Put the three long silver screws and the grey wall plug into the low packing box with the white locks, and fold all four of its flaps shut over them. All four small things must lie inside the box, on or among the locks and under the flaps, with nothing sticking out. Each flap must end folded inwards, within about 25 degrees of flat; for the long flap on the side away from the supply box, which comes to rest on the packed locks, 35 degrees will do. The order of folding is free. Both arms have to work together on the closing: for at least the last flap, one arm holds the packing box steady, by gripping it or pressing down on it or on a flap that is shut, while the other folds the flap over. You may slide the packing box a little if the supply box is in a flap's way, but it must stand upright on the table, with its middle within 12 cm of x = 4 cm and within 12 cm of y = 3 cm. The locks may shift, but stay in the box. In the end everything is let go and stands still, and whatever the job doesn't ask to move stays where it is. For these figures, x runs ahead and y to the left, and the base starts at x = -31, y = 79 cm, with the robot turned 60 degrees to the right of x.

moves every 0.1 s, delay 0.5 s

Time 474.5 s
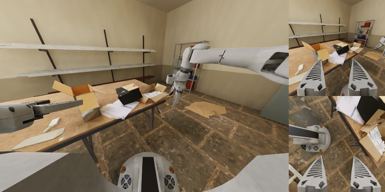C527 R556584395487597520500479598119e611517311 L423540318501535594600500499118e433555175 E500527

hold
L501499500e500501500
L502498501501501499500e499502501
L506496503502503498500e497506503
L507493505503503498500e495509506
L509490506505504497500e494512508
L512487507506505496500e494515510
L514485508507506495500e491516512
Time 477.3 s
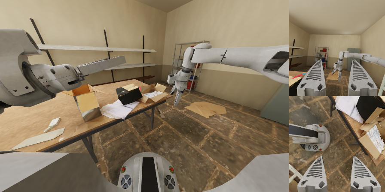C527 R558583396488597521500479598119e611517311 L481500325579478557558497418118e406586235 E500527

L544495472510517510500e493475557
L543501473510516511500e494470555
L541509474510516513500e496467551
L538514474509515514500e497463548
L535519477509513515500e498460545
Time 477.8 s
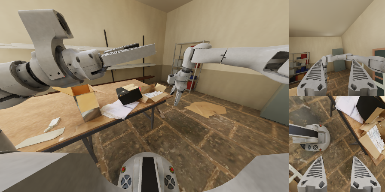C527 R558583396488597521500479598119e611517311 L507493312595480522525516405118e401581264 E500527

L532525480509512516500e500458541
L528530483508511517500e501455536
L524534487508510517500e501454532
L519538492508508518500e502453527
L514542496507506519500e502452523
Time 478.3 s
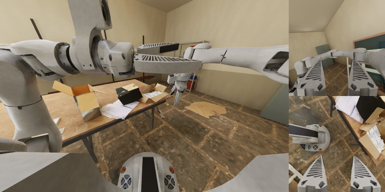C527 R558583396488597521500479598119e611517311 L529502298600503492491532406118e400565289 E500527

L508544503507505519500e503452519
L502546509507503520500e503453515
L496545513507502519500e503453511
L490545518507500519500e502455507
L485542522506499519500e503456505
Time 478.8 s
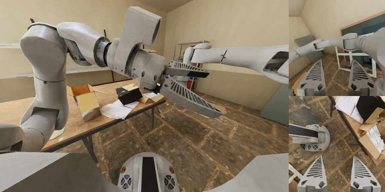C527 R558583396488597521500479598119e611517311 L541523291590536476463534414118e401543305 E500527

L480540526506498519500e503457502
L476537529505497518500e503459499
L472534531505496517500e502462497
L468529533505495517500e502464495
L464525533505495516500e501466493
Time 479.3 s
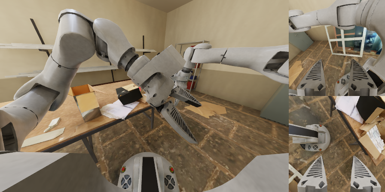C527 R558583396488597521500479598119e611517311 L539550296570568477448526418118e403521311 E500527

L462521534505494515500e500469491
L461518532504494514500e500471490
L460514531503493513500e500473490
L459510530504493512500e499476489
L459507528504493511500e499478489
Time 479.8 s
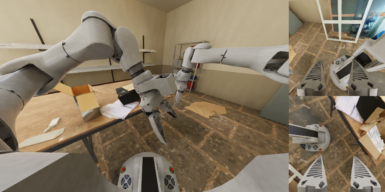C527 R558583396488597521500479598119e611517311 L523571310545588486447514417118e404504310 E500527

L460505525503493511500e499480489
L462503523502493510500e499481489
L463501521502493508500e498483489
L466499519502493507500e497486488
L468498516502494507500e498488490
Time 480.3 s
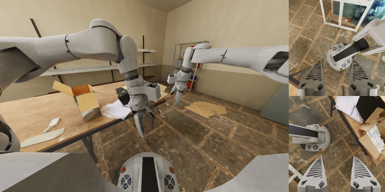C527 R558583396488597521500479598119e611517311 L502581324524597494454506412118e404492306 E500527

L471497514502494506500e498489491
L474497512502494505500e498490491
L477497510501495504500e498492492
L481496508501496504500e498494493
L486496507501497503500e499495495
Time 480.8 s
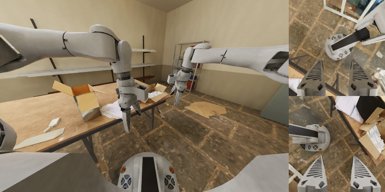C527 R558583396488597521500479598119e611517311 L483584333508600498463501407118e403484301 E500527

L489498505501497502500e499496496
L493497504e498497496
L497497503e499499498
L499498502
hold
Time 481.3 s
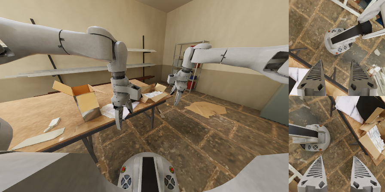C527 R558583396488597521500479598119e611517311 L472585336500600499469499405118e403481298 E500527

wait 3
B504497503
B508494507
B512491510
B515489511
B517487512
B518487512
B518486512
B518486512
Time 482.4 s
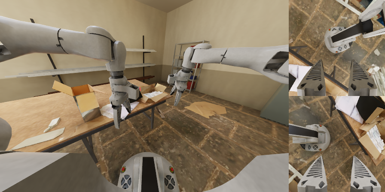C527 R558583396488597521500479598119e612517312 L471584338500600500471500404118e403480298 E500527

B518486512
B519486512
B519486512
B519486512
B519486512
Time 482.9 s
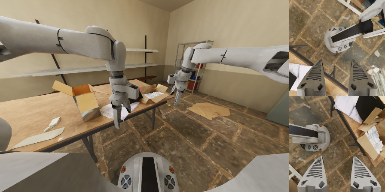C527 R559584396488597521501479598119e612517310 L471584338500600500470500404118e403480299 E500527

B518486512
B518486511
B518486512
B518486512
B519486512
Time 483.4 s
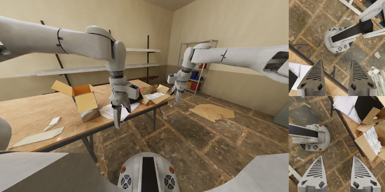C526 R561579395488597521501479598119e614513309 L473580337500600500471500404118e405476297 E500527

B519486512
B519486512
B518486512
B518486512
B518486512
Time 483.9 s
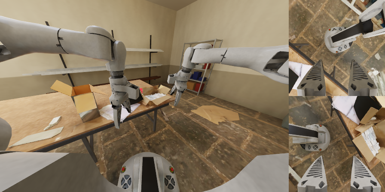C526 R558589397488597521500479598119e611522312 L471589339500600500471500404118e403486300 E500527

B518486512
B518486512
B518486512
B519486512
B519486512
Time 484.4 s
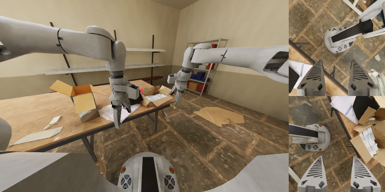C527 R556584397488597521500479598119e609517312 L468584339500600500471500404118e400481299 E500527

B519486512
B519486512
B518486512
B518486512
B518486512
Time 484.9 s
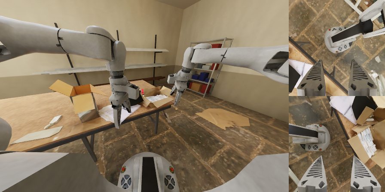C527 R556585397488597521500479598119e610518312 L469585338500600500471500404118e401481298 E500527

B518486512
B518486512
B518486512
B518486512
B518486512
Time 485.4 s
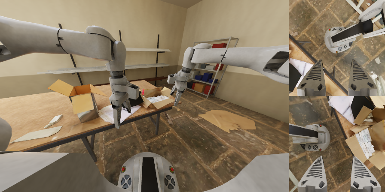C527 R558587400488597521500479598119e611520315 L471587341500600500471500404118e403483302 E500527

B518486512
B518486512
B518486512
B518486511
B518486511
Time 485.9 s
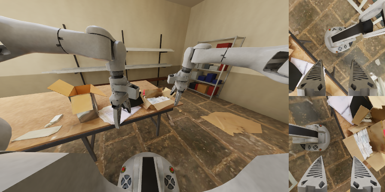C527 R557581395488597521500479598119e610515309 L470582337500600500471500404118e402478297 E500527

B518486512
B518485512
B518485512
B518485512
B518486512
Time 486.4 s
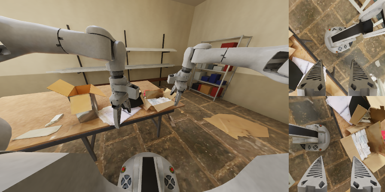C527 R565584397488597521500479598119e618518311 L477585338500600500471500404118e409481299 E500527

B518486512
B518486512
B518486512
B518486512
B518485512
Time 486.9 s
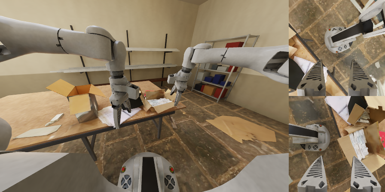C527 R558586396488597521499479598119e612519312 L471586337500600500472500404118e404482297 E500527

B518485512
B518485512
B518485512
B518486512
B518486512
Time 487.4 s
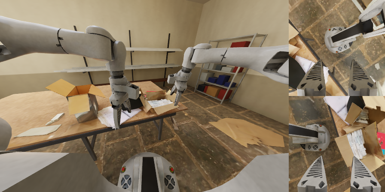C527 R557585397488597521500479598119e611518313 L470585339500600500472500404118e403482298 E500527

B518486512
B518486512
B518485512
B518485512
B518485512
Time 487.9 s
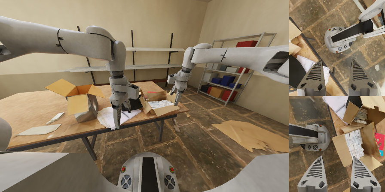C527 R554587398488597521500479598119e607521313 L466588340500600500471500404118e398484300 E500527

B518485511
B518486511
B518486512
B518486512
B518485512
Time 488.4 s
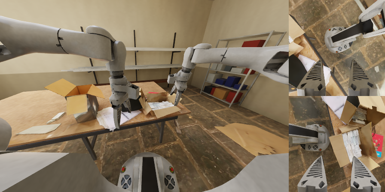C526 R560582396488597521502479598119e612515310 L471582339500600500469500405118e403479301 E500527

B518485512
B518485512
B518485512
B518485512
B518486512
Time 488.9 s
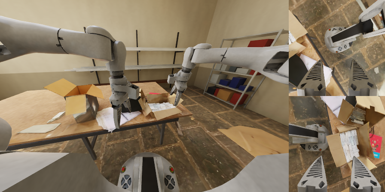C527 R559583399488597521500479598119e612517314 L472584341500600500471500404118e403480301 E500527

B518486512
B517486512
B517485512
B517485512
B517485512
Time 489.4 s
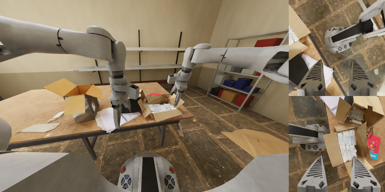C526 R561585395488597521500479598119e614519310 L473586337500600500471500404118e405482297 E500527

B518485512
B518485512
B518485512
B518485512
B518485512
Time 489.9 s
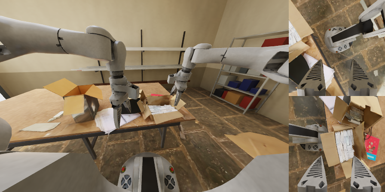C527 R561583395488597521501479598119e613517310 L473584338500600500470500405118e405480299 E500527

B518486512
B517486512
B517486512
B517485512
B517485512
